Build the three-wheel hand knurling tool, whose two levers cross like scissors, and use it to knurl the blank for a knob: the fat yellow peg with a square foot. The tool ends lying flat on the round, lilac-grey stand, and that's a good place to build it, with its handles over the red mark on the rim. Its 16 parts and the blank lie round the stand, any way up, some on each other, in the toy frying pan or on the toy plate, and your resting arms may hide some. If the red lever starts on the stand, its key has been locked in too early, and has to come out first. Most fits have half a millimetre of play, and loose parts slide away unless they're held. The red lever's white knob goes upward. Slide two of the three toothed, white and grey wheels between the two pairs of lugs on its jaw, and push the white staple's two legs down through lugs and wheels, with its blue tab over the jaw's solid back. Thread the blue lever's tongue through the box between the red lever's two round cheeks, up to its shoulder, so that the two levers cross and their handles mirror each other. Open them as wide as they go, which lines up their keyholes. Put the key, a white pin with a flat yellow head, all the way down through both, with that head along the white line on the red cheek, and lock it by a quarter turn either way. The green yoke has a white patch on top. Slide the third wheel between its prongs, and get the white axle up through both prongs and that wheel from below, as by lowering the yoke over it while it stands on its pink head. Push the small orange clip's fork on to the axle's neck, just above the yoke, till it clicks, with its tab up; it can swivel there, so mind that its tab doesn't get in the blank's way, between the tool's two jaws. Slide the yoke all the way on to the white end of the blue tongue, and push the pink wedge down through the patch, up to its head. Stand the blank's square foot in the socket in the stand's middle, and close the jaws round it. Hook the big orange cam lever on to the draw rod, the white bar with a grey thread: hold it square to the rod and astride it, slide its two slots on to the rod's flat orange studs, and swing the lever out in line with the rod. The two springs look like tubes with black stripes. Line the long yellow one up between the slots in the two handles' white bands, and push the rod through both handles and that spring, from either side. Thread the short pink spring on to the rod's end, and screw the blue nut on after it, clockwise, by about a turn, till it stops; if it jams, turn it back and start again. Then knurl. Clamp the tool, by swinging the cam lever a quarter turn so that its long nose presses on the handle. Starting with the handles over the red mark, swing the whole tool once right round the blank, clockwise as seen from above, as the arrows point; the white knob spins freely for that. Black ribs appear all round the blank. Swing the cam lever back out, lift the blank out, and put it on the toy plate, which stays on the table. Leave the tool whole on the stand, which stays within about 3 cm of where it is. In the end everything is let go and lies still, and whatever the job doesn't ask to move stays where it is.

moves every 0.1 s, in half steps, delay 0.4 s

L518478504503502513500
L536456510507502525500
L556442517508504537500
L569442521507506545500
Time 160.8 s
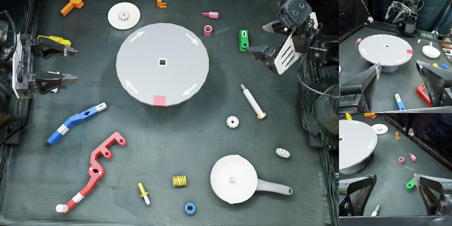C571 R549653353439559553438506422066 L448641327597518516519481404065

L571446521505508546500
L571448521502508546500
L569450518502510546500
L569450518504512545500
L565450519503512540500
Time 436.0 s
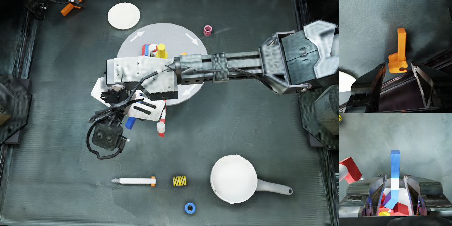C571 R479664310504600505593498462028 L423690410515597519422500563046

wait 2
R497498500500500500471 L498498501502500499460
R500498500500500500471 L500500500502502499460
R500500500500500500485 L502500499500502500468
R500504500500500500489 L499500498500502500469
R498500501500500500489 L499498498500500500469
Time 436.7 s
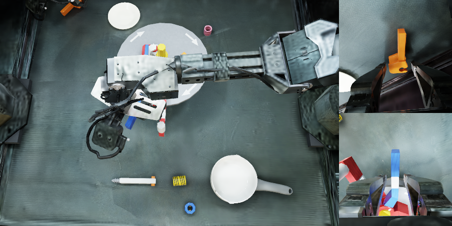C571 R479663310504600505593498462015 L424691411515597519422500563032

R499500498500500500489 L500500500500500500469
hold
hold
hold
hold
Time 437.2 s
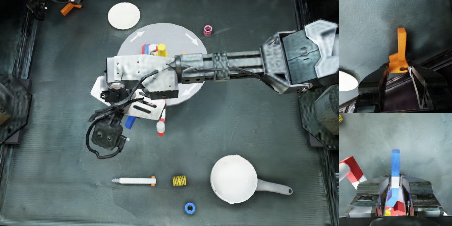C571 R479663310504600505593498462012 L424690411516597519423500563031

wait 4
R503502498500494500490
R508502494500488500490
R511500491500484500490
R514496492500482500490
R513498490500482500490 L500480493
R514498489500482500490 L500460490
R511498491500488500490 L503448480504510505490
R509500496499492498490 L509444476507520510490
R506500495 L523450445511544521490
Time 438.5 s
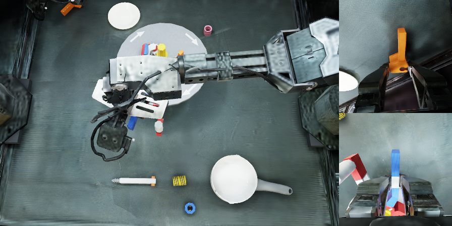C571 R480663309503600506596499471012 L424690410515597519423500563031

R508498494 L535452420514564532490
R506498495 L544456403518576537490
R506498495 L545460398521580537490
R505498496500500500514 L543462399522582536490
R504500495500500500514 L541464398524582535490
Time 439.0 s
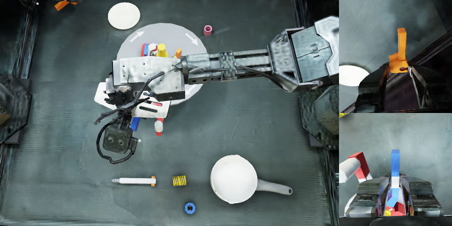C571 R481663309503600506597499475012 L426679403509597522439488578031

R501472494500500500511 L540466401526580533490
R498444491 L540468401527580532490
R497414492499502506500 L541468403530582530490
R496404491499502511500 L541470403532582528490
R498394491496504521500 L543470404533580527490
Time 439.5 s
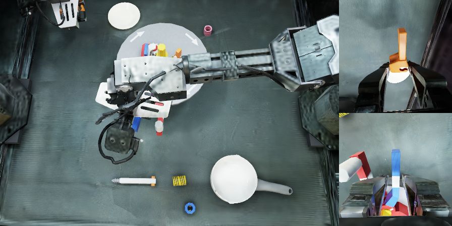C571 R482662309503600505597498476024 L437669381502593536500464593031

R500390493495506529500 L543472404535580526490
R501398492493508530500 L544470403540580522490
R503414490492510526500 L546472402543580523490
R507432492491510522500 L547470401546578520490
R508438491490510520500 L549468400549576518490
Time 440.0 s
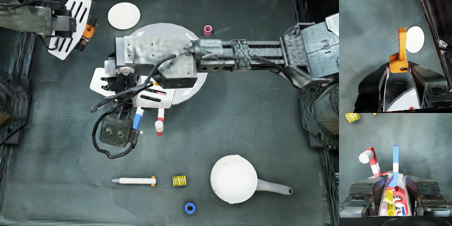C571 R482642308493600504597507475024 L448662359512584553558451564031

R513430487487514525508 L553466394552576515490
R516422485483518531508 L556468392555574513490
R528414474471528537500 L556468386560572509490
R539412462458536544500 L563464381562570505490
R546438452447542543500 L570460374564566501490
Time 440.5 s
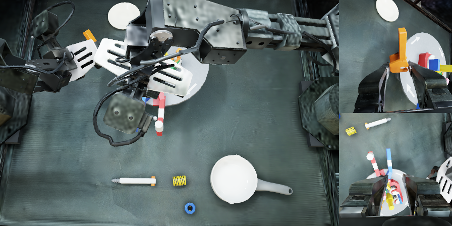C571 R484623306474597498592524468027 L459653337538567564586449503031

R547466444440544536500 L573456368565562496490
R539514432433542524500 L575454367566554490490
R530544424429542516500 L575454367565550486490
R505570431438536505500 L568460382559540482490
R485584438449528496500 L563464394554534481490
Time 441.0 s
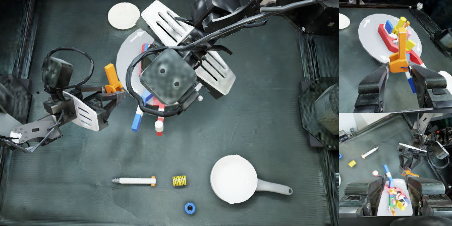C571 R494605298442579481568534434031 L473646310569540561573466440031

R468578454468518492500 L554472419548526484490
R462566466483512491500 L547476436543520484490
R470554480491506492500 L529484463527512489490
R479538489497504492500 L515488481512506493490
R485528494498502494500 L506492491505502496490
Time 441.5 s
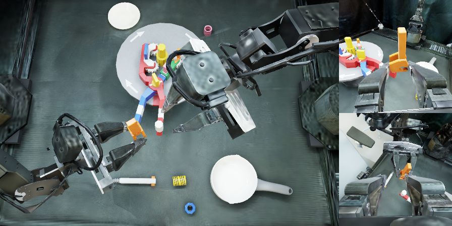C571 R497614284430563466546504412031 L487639286587508548549492413031

R486528495500502493500 L505492494
R486524495 L504492492
R489526496 L504494492
R492514496 L504496495
R493506498 L500496497
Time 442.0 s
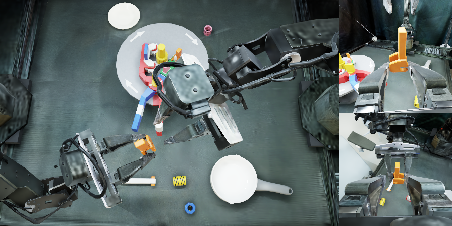C571 R495617283430563466544501410031 L490638282590500545545500410031

R494500499
R496496498
hold
hold
hold
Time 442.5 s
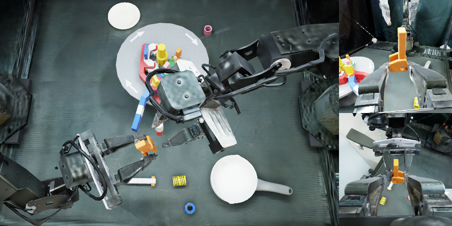C571 R493621282432565466544499410031 L490637281590499544544500410031

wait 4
R486512495
R473522488
R466524486
R468522484
R473524488
R475522487
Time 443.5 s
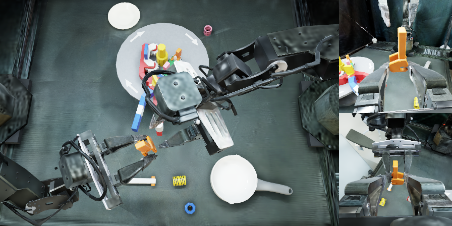C571 R491622281432565467544499410031 L490637281590499544544501410031

R484512492
R492502496
hold
R500496500
hold
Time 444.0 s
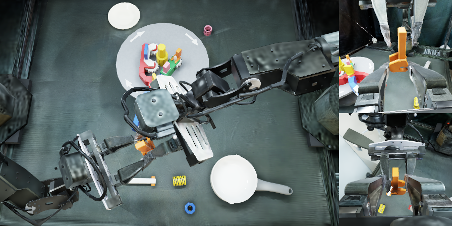C571 R485627278432565466544499410031 L490637281590499544544501410031

R500496503
R500496503
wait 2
R501500502499500498469
R501500502500500500469
R498498501500500500482
R500498503500500500491
R500498500500500500491
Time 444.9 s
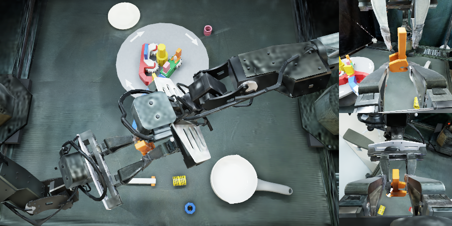C571 R485628278432565466544499410018 L490637281590499544544501410031

R500496503498500501491
hold
hold
hold
hold
L500500500500500500515
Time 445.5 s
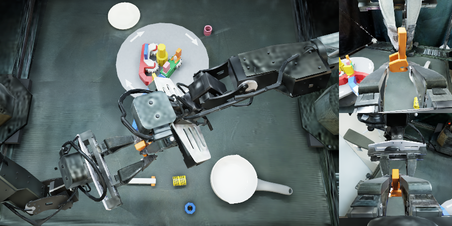C571 R485627278432565466544499410010 L490637281590499544544501410031

L500502500500500500515
L500502503500500500513
hold
hold
hold
hold
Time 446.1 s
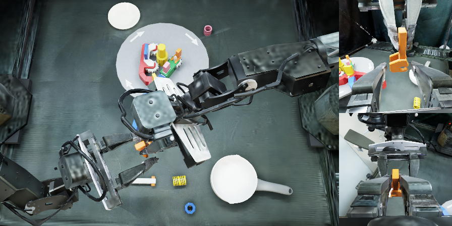C571 R485627278432565465544498410010 L490637281590499544544501410045

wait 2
L477504490
L454502480
R519484508 L438506469500502507500
R538468516 L432508464501504514500
R540472512521482504491 L448536472500506540484
R531490504542466506491 L463564478500508563484
R527508492558454506491 L478586484496510574491
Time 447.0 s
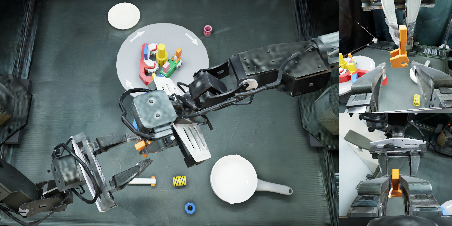C571 R485627278432565466544499410010 L486637279590499544544501410045

R524508482562448508491 L485590481492512574500
R525502471560442509491 L493588485488516570500
R527500469560442509491 L496588485484518565500
R527502472560442507491 L501584484480520556500
R527502472560440507491 L502582483476520551500
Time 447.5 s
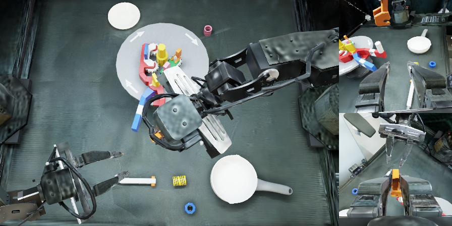C571 R493625281437572471564528428010 L476651273584538538533520408030

R526506475559440505491 L504584482472520546500
R523508475560442502491 L504584482470520540500
R525510473558442501491 L505574484470520530500
R523514475560440499491 L506564485470518523500
R523518475560440497491 L501544492481510515500
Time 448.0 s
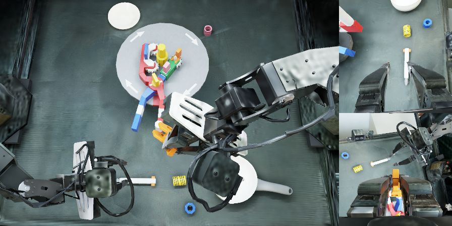C571 R498626278444580481583554485010 L475671272562576519507519402030

R522520476560440497491 L501524494489502506500
R522522476559440495491 L499512496
R520522477561440494491 L499510496
R517526479561442491491 L500510497
R516526478561444491491 L499510498
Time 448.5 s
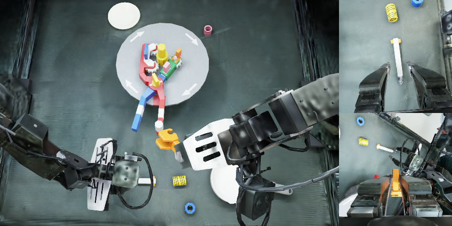C571 R504627275448585495573548548010 L476681270551586500494503400030

R509530486556452487491 L500506500
R503530488549458488491
R498520491531476491491
R500512493515490496491
R500508493506496498491
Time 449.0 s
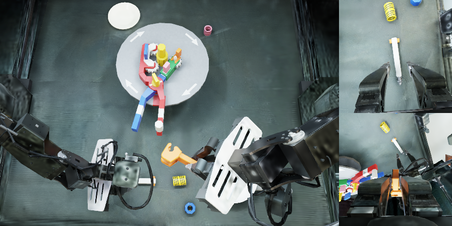C571 R507631273451587512543512590010 L475682269551586499493502400030

R498506491
R501506492
R500508490
R500506493
R499504496
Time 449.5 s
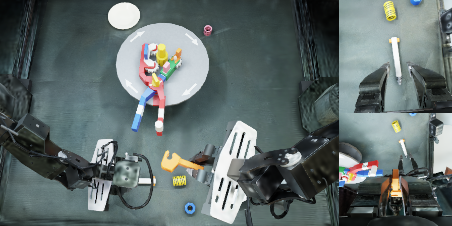C571 R507633273452586517534500594010 L475682269550586499493502400030

hold
hold
hold
hold
hold
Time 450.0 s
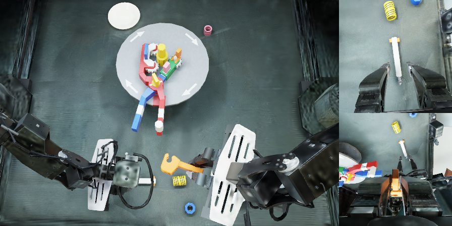C571 R507634272453586518533499594010 L475682269550586499493502400030

L506514501501492502500
L511528501501488502500
L519530498500490500500
L522522493
L522518493
L524518495
L520506493
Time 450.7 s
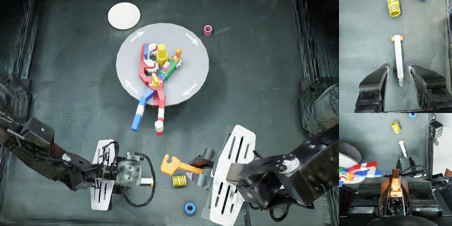C571 R507634271453586518533499594010 L476687270549587502498503400030

L514498495
L508496497
L506496495
L506496495
L506496498
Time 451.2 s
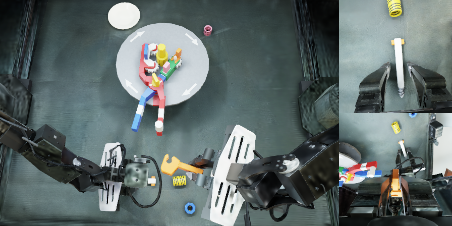C571 R507634271453586518533499594010 L478691270549587502498503400030

L505496496
L505496496
L503496498
hold
hold
hold
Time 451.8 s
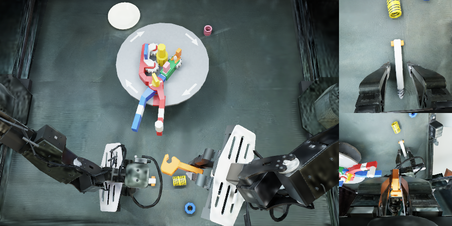C571 R507634271453586518533499594010 L479691270549587502499503400030

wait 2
L500498500499498498470
L502498499499500498470
L500500500500500500484
L500500500500500500488
L498500501500500500488
L500498500500500500488
hold
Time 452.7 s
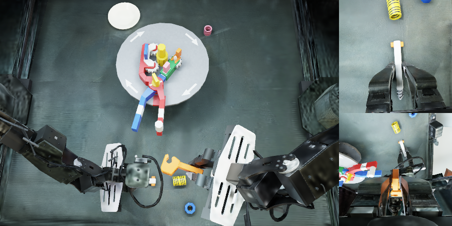C571 R507634271453586518533499594010 L479691269550587502500502400012

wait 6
L500482500
L500462500
L493442500499506496490
L486432498496512491490
L475410507496528478490
L466398518496544468490
L476386528502554456490
L486388538505556448490
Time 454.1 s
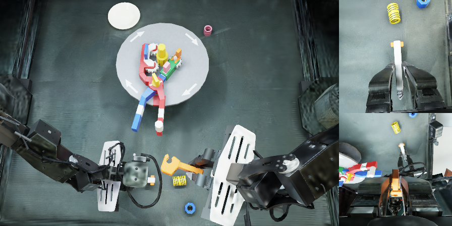C571 R507634271453586518533499594010 L479682269552585500496502400012

L497398542513554445490
L503410543517550444490
L510418540525546443490
L518424539531544441490
L524434537536540442490
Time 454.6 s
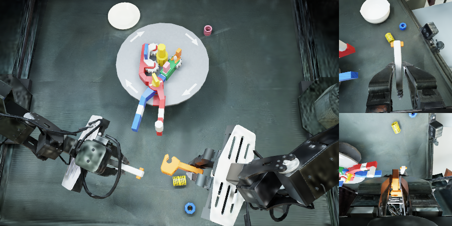C571 R507634271453586518533499594010 L475656275574564477459514410012

L526440538535536443490
L531446534536534445490
L534450532539532445490
L542462526541532446490
L551462524541532446490
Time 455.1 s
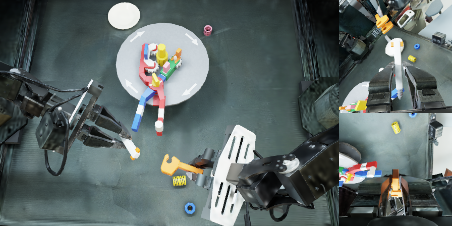C571 R507634271453586518533499594010 L480636284586533461449559437012

L559474518539534445490
L563482513539536445490
L563500500529534453490
L560518489522532463490
L545526483510526477490
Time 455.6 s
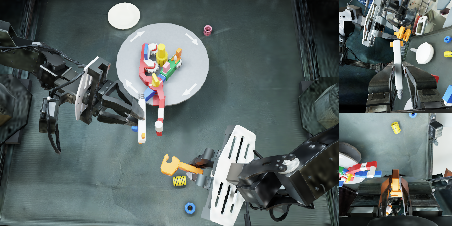C571 R507634271453586518533499594010 L489626290584511446473594478012

L532524483505518486490
L523524487501512494490
L519520488498508497490
L516520488497506500490
L515520486497506500490
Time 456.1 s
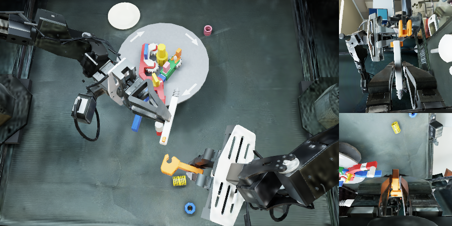C571 R507634271453586518533499594010 L500628289571501430499600501012

L510512490
L504510489495504504490
L501506492495502504490
L502504493495502504490
L502504493495500504490
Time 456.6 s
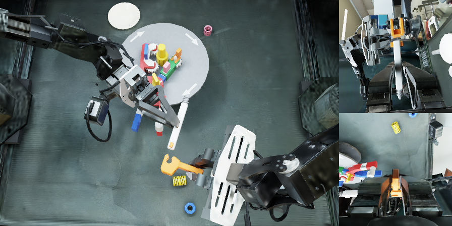C571 R507634271453586518533499594010 L503632287568501427502600503012

L501504492495502504490
L501502494495500504490
hold
hold
hold
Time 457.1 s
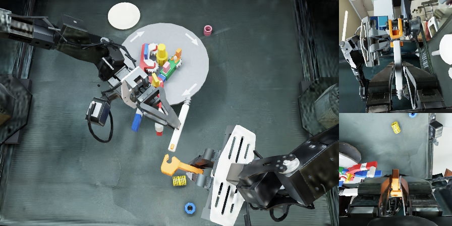C571 R507634271453586518533499594010 L503632287567501426502600503012

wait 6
L500502497500502500490
L500504493
L501502489500504500490
L501502489499506498490
L501498492
L502496496
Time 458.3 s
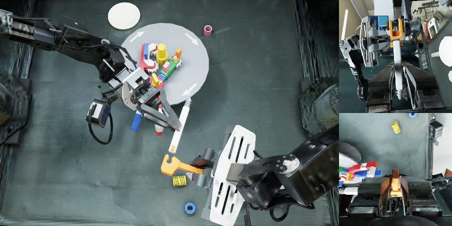C571 R507634271453586518533499594010 L503633286567501426500600501012

L502494499
L500496497
L502496499
L500496497
L500494500
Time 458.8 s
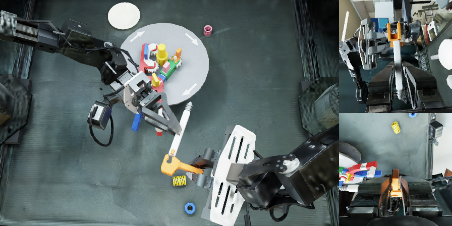C571 R507634271453586518533499594010 L503633285566500424500600500012

L500498500
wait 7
L501498502
hold
L500498500
hold
L498496494
L498498491
L496498488
L496498488
L495498486
L491498484
L492498486
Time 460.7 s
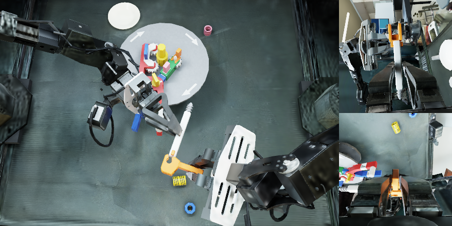C571 R507634271453586518533499594010 L504633284565500424501600501012

L490498487
L491500489
L491496489
L491498489
L491498489
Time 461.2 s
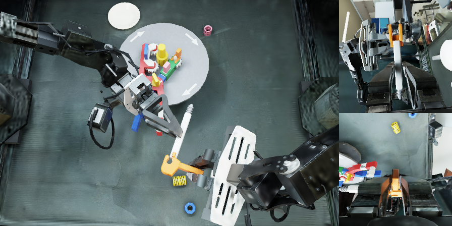C571 R507634271453586518533499594010 L504633283566500425501600501012

L491500489
L494500492
R499498506 L498502497
R498500504
L503500510
L503500510
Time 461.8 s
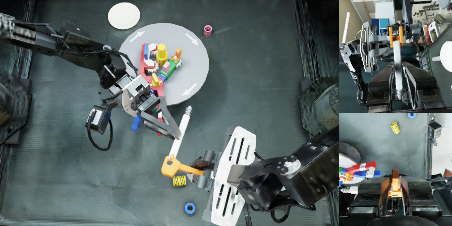C571 R507634271453586517532499595010 L503632282565500424501600501012

L502500509
L502500509
L503498508
L502500506
L501500504
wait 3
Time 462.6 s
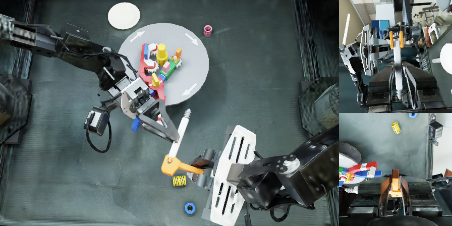C571 R507634271453586518533498594010 L502632281565500424501600501012

hold
L500502497
L500500493
L498500491
L497500487
L496500485
L497498490
L497498490
L497498490
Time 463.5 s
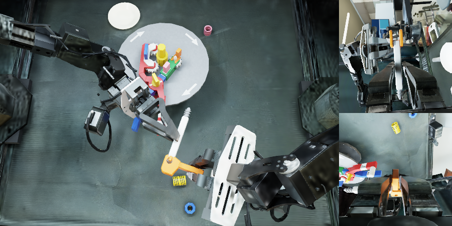C571 R507634271453586518533499594010 L502632281566500424501600501013

L494500492500488500490
L490498493500476500490
L488500494498468501490
L488502494498466501490
L489500496497466502490
L490502500497464502490
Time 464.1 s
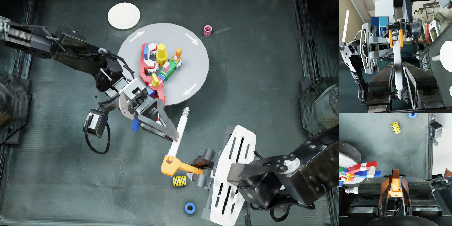C571 R507634271453587518533499594010 L502632281571500430502600501013

L487502500497462502490
L488502497497460502490
L486504495497460502490
L486504495494460502490
L488504494494460502490
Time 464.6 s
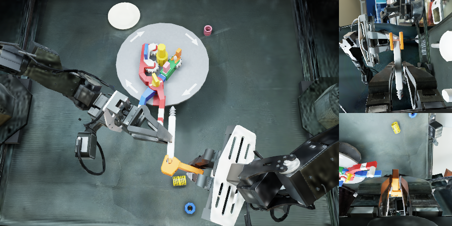C571 R507634271453586518533499594010 L499632281588499452502600502012

L489504496494458502490
L488502494496456501490
L488502491496452501490
R503502498 L491502489496448501490
R503502498 L489500486496446498490
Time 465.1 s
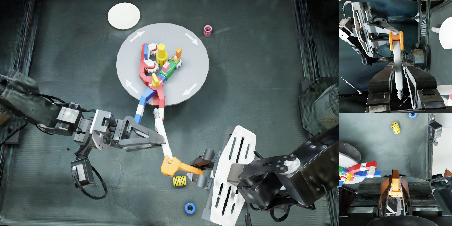C571 R507634271453586518533498594010 L496632280598500482501600502012

L491500484496444498490
L492500483497444500490
L493498480499444498490
L495498484499442498490
L498498481500448497490
